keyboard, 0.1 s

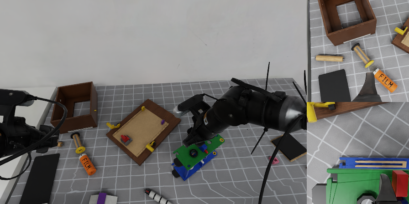R 116 468 265, -15 96 21, 82 1 57, 32. L -268 338 208, 0 80 60, 99 9 -12, 49. Camera 597, -2 75 66, 100 3 0

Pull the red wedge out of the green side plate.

R> f1 x1
